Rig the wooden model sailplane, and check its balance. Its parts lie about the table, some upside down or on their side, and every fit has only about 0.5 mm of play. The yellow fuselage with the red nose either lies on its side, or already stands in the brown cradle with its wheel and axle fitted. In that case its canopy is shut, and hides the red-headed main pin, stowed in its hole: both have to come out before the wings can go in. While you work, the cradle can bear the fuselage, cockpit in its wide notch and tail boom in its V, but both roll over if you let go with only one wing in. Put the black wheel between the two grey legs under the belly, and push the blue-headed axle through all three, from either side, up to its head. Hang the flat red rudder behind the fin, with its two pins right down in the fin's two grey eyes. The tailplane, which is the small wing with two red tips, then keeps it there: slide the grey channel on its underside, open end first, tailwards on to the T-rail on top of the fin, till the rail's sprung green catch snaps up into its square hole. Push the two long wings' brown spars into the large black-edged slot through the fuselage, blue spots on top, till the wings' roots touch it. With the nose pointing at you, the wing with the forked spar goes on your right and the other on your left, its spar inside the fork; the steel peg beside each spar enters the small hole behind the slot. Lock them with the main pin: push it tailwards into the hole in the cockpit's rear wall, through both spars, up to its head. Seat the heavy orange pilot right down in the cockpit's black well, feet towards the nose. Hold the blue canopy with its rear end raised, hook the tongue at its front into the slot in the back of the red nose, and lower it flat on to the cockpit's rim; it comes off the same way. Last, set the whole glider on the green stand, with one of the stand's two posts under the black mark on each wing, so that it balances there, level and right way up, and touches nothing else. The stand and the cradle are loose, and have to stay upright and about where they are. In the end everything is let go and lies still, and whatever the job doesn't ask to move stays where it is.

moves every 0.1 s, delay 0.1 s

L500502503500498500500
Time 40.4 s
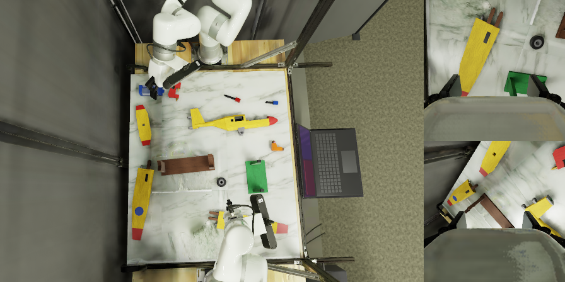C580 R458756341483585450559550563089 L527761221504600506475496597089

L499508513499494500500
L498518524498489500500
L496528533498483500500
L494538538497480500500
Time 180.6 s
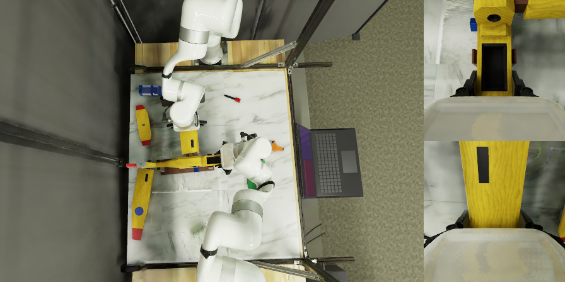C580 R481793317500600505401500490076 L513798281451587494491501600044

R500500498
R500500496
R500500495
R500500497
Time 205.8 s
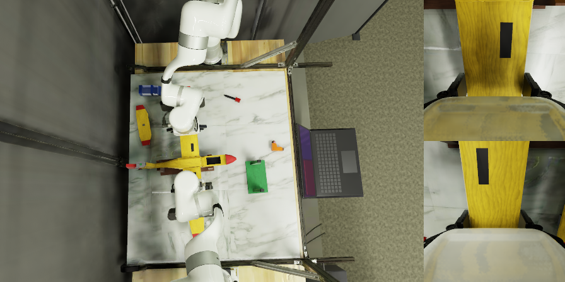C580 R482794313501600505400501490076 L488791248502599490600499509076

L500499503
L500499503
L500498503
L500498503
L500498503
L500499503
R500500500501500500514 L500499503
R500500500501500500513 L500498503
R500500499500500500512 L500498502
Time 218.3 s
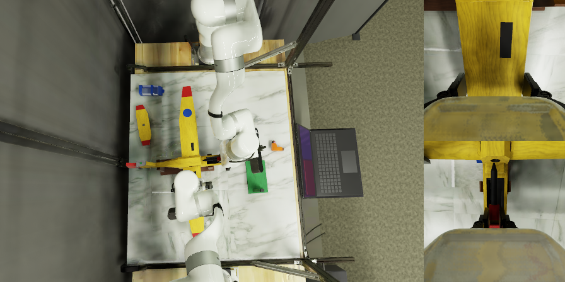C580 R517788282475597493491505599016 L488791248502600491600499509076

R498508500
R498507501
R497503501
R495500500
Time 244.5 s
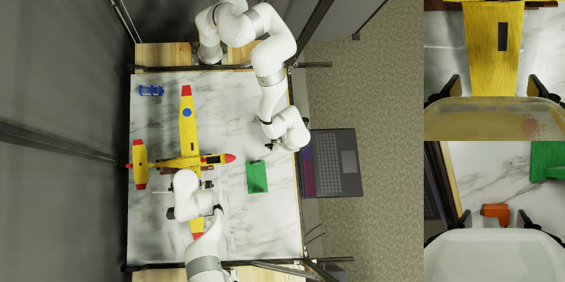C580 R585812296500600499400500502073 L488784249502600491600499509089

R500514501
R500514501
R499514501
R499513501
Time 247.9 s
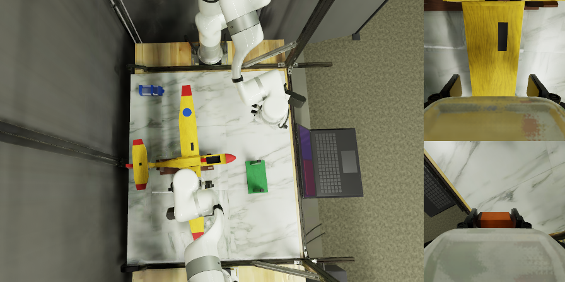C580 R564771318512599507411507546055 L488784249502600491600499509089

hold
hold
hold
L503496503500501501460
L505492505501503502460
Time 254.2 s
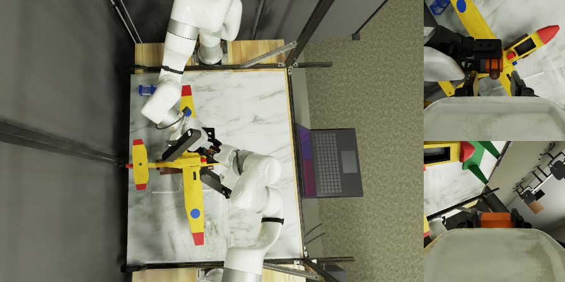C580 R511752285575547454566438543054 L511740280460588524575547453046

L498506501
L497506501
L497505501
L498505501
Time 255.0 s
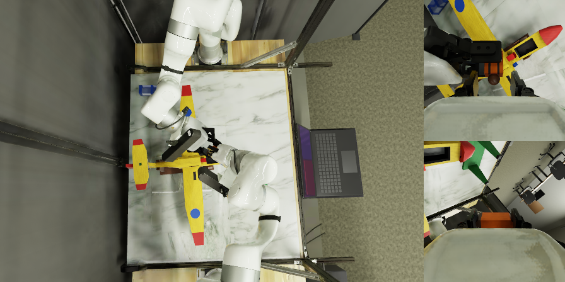C580 R511752285575547454566438543054 L510744280460588524575547453046

L499503501
L499503500
L499503500
L499503501
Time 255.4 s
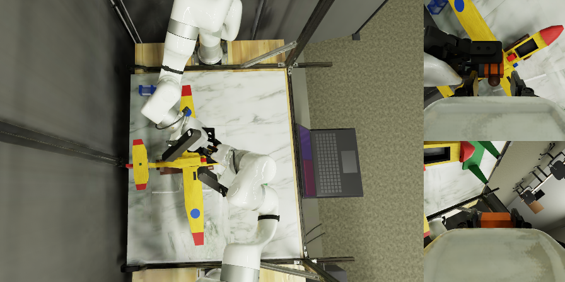C580 R511752285575547454566438543054 L510744280460588524575547453046

L499503501
L498503501
L499503500
L499503500
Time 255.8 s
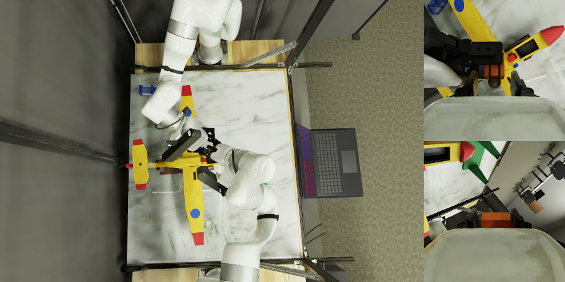C580 R511752285575547454566438543054 L509745281460588524575547454046

L499503501
L499503501
L499502500
hold
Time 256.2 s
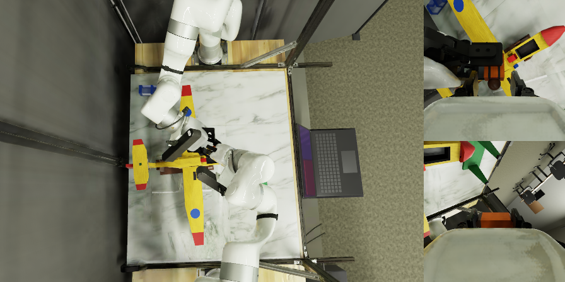C580 R511752285575547454566438543054 L509746281460588524575547453046

L500500500500500500460
L500500500500500500460
L500500500500500500466
L500500500500500500476
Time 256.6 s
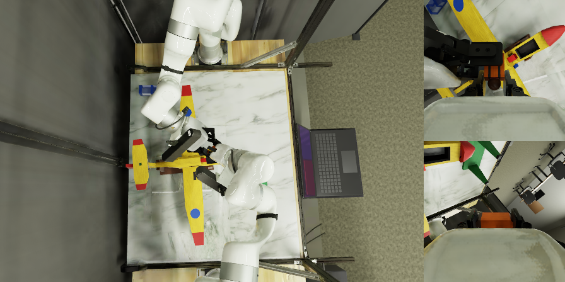C580 R511752285575547454566438543055 L509746281460588524575547453026

L500500500500500500476
L500500500500500500476
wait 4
R500500500500500500520
R500500500500500500520
R500500500500500500518
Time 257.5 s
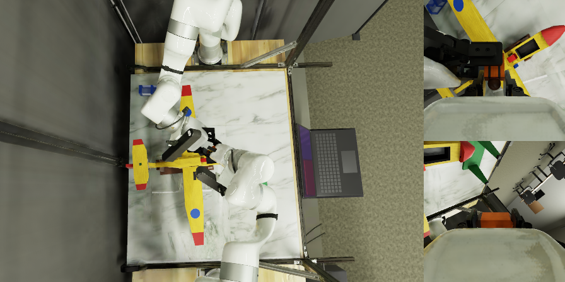C580 R511752285575547454566438544068 L509746281459588524575547453026

R500501500500500500506
hold
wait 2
R498499501
R497498502
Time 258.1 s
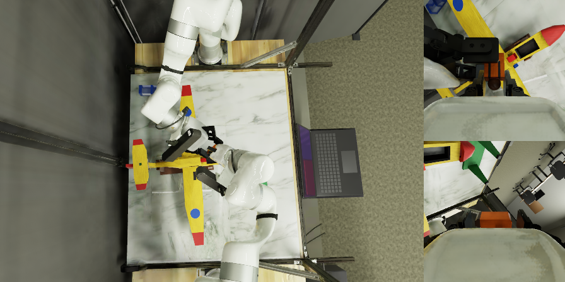C580 R511752285575547454565438544073 L509746281459588524575547453026

R492495505
R488491507
R483483509
R481477511
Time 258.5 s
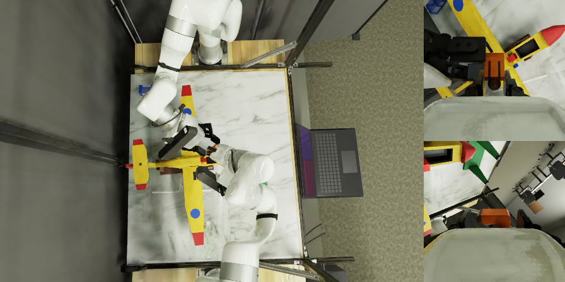C580 R507748288575547455565438543073 L509746281459588524575547453026

R483470514
R486468518
R489467526
R492469532
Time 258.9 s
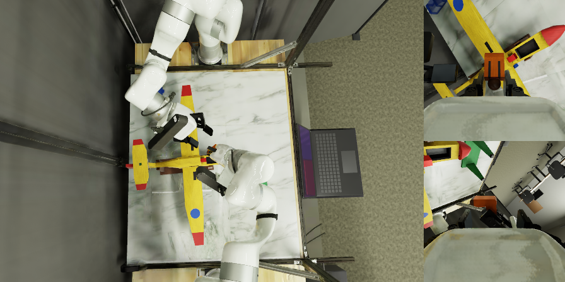C580 R501736296575547454565438543073 L509746281459588524575547453026

R495471538
R496473541
R496473542
R496473542
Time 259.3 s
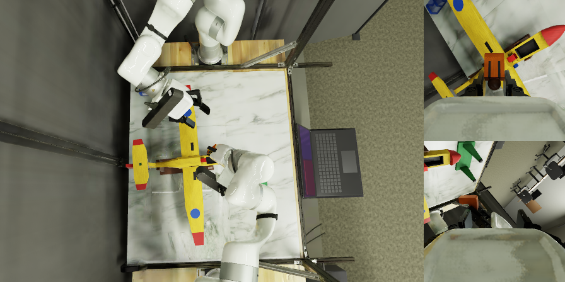C580 R499724313576547455565438544073 L509746281459588524575547453026

R496473542
R496473541
R497476536
R497480531
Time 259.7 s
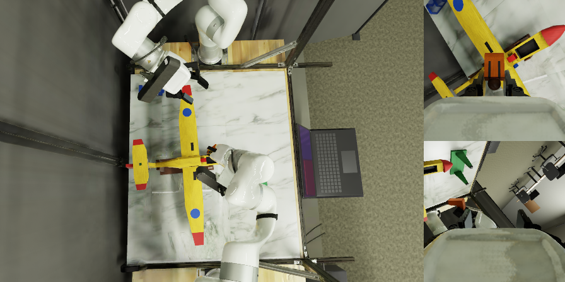C580 R498713330576547455565438544073 L509746281459588524575547453026

R497486522
R497490514
R499495507
R499498502
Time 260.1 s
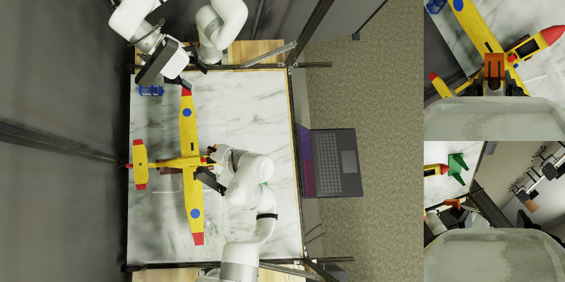C580 R498709337575547454565438544073 L509746281459588524575547453026

hold
hold
L499503499500498499490
L497509497499492496490
L495517494498484491490
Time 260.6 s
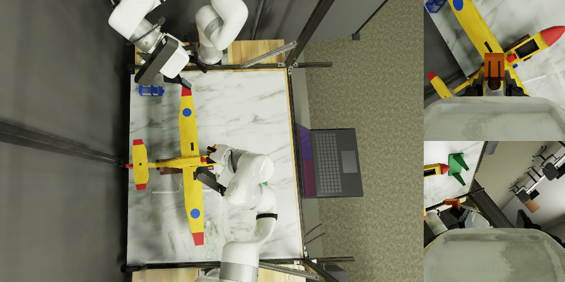C580 R498709337575547454566438544073 L508748280461590521579544458026

L494523492498477487490
L493528489497471484490
L494531488496466482490
L496532488494461480490
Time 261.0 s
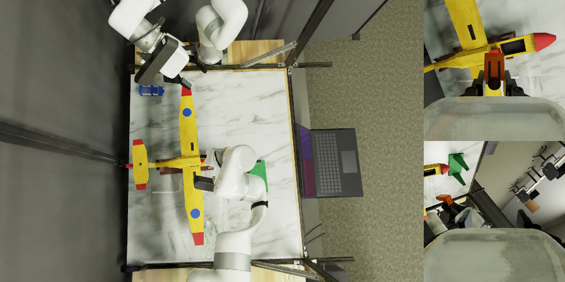C580 R498709337575547454566438544073 L507759276479598504598521496026

L499530489493458479490
L500527493492456479490
L503523496490455479490
L504518501488455479490
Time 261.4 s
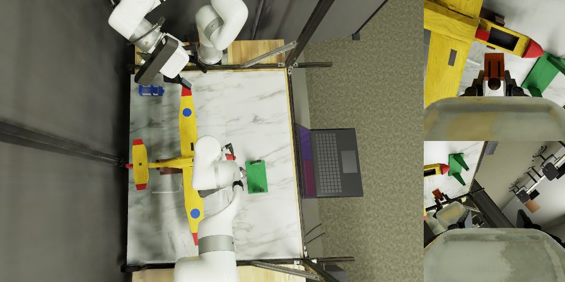C580 R498709337575547454566438544073 L509770272515598489581494559026

L503512505487457478490
L501507510487460479490
L499502513487463480490
L498499514488468481490
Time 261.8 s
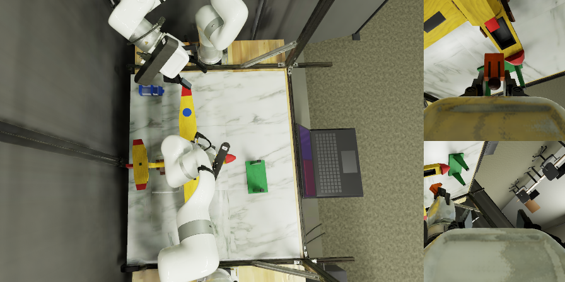C580 R498709337575547454566438544073 L511773276553585492527492596026

L494497514489473484490
L494497513490478486490
L495497510493484490490
L496499505496492494490
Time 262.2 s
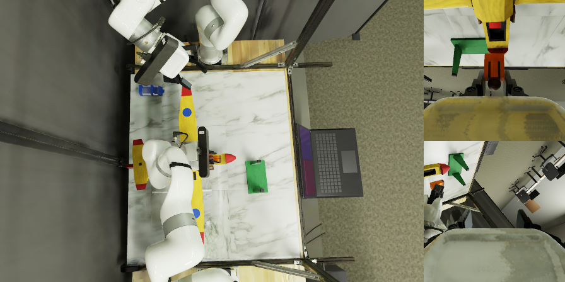C580 R498709337575547454566438544073 L509771281570571503493504600026

L499499502499498498490
hold
hold
hold
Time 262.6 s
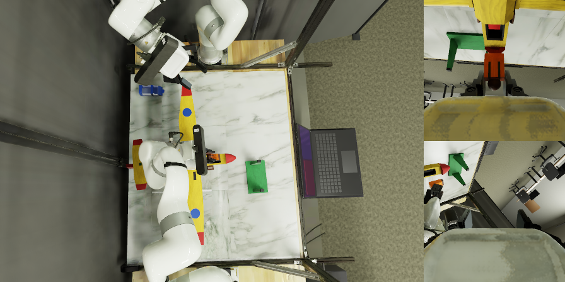C580 R498709337575547454566438544073 L509771282571570503491505599026

hold
L500504499
L500508499501500500490
L500509498502500500490
L500510498
L501510498
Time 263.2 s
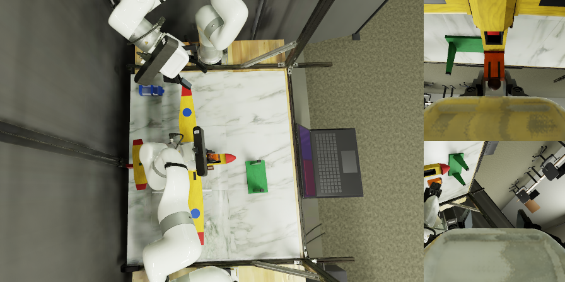C580 R498709337575547454566438544073 L508774282571570505491502600026

L501510498501500500490
L501510498
L501510499
L500510499
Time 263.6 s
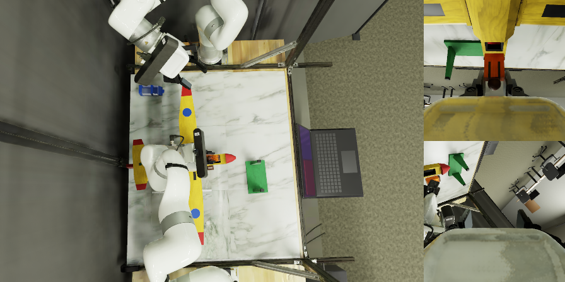C580 R498709337575547454566438544073 L508778282571570506491501600026

L500511499
L501510499
L501510499
L501507499
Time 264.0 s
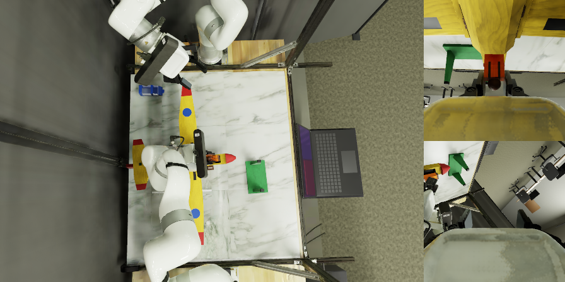C580 R498709337575547454566438544073 L508781281571570506491501600026

L500506499
L500507500
L501508499
L501507499
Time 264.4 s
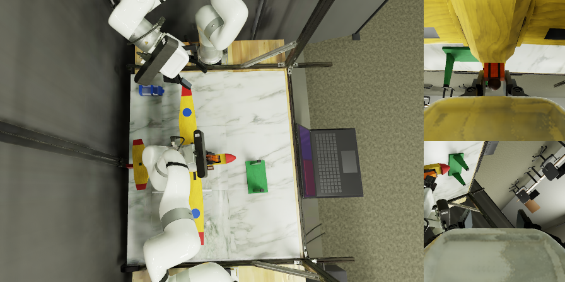C580 R498709337575547454566438544073 L508784281571570506491501600026

L501506499
L500505499
L500505499
L500505500
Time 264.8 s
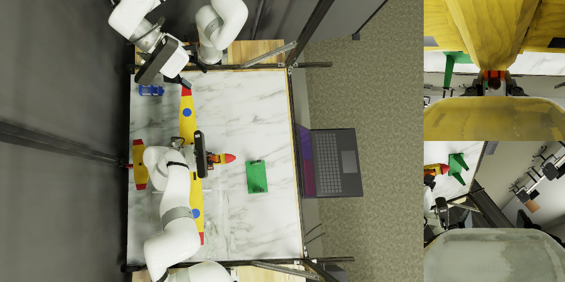C580 R498709337575547454566438544073 L508785281571570506491501600026

L501504499
L501504499
L501504499
L501505499
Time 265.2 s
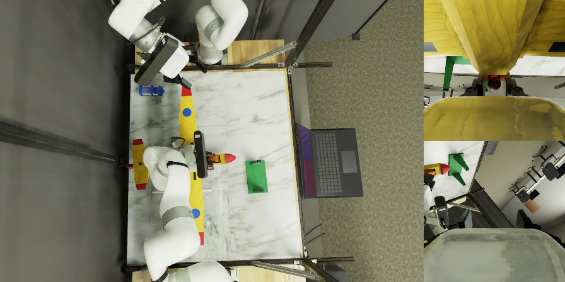C580 R498709337575547454566438544073 L508786282571570506491501600026

L500505499
L501506499
L501507499
L501505498
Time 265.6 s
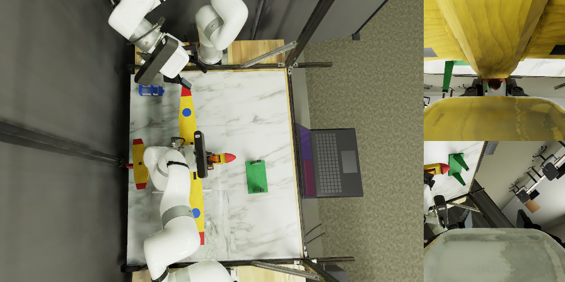C580 R498709337575547454566438544073 L509788281571570506491501600026

L500503499
L500503499
L500503499
L500504499
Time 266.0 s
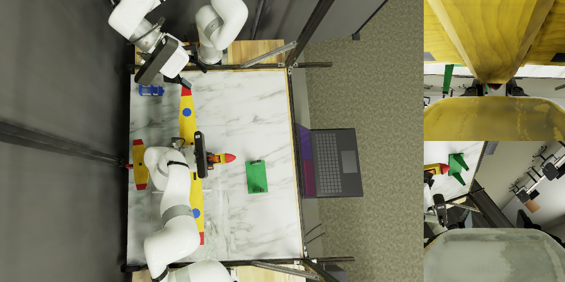C580 R498709337575547454566438544073 L508789281571570506491501600026

L500504499
L501504499
L501503500
L500502499
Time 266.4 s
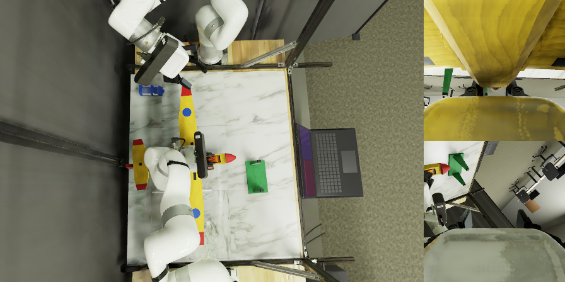C580 R498709337575547454566438544073 L508790281571570506491501600026

L500502499
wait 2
L500501500501500500514
L500501500501500500513
L500500499500500500511
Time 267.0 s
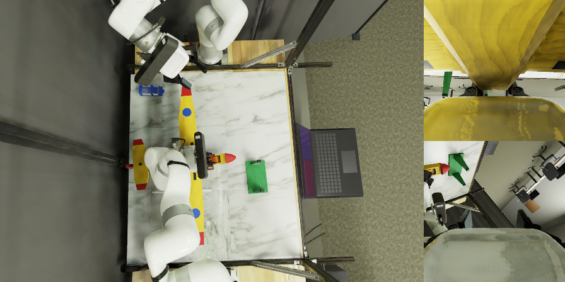C580 R498709337575547454566438544073 L509790281571570506491500600034

hold
hold
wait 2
L494494500
L489489499
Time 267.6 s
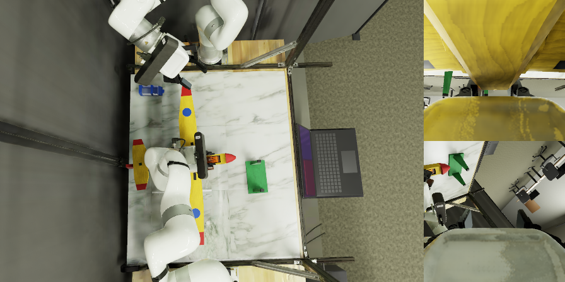C580 R498709337575547454566438544073 L508790281571570505491501600037

L482482500
L479478500
L485486502
L495495502
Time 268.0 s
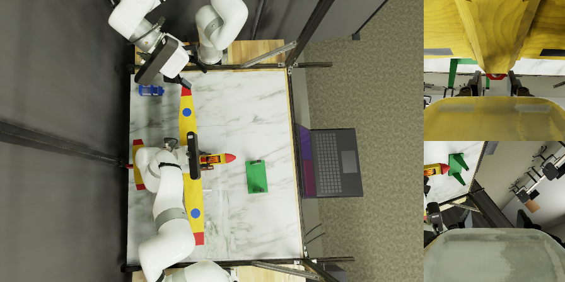C580 R498709337575547454566438544073 L501782281571570506491500600037

hold
hold
R498503499500500501500
R491513497500501503500
R481525496499501506500
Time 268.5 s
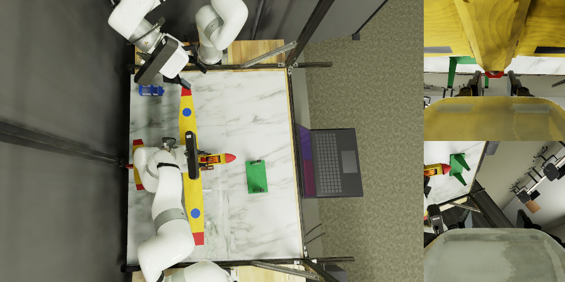C580 R496711336573549453568440543073 L501782281571570506491500600037

R473538496500501509500
R466549498501501512500
R461558501501500515500
R457566506502497517500
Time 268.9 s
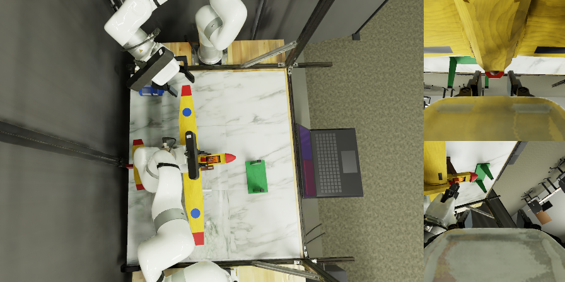C580 R481731335562563452578456543073 L501782281571570506491500600037

R455571513503494519500
R454573519504491521500
R455573525505487522500
R458572529505483522500
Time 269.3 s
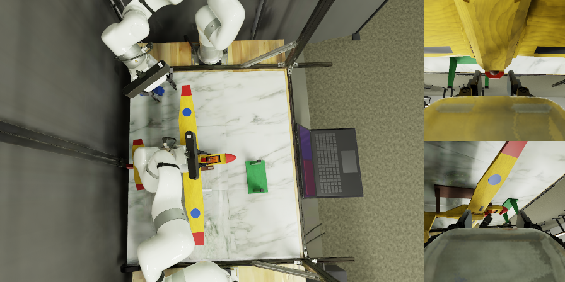C580 R459761343543583464582482555073 L501782281571570506491500600037

R461568532506480521500
R465563534507477520500
R468557533506474519500
R473550530506473516500
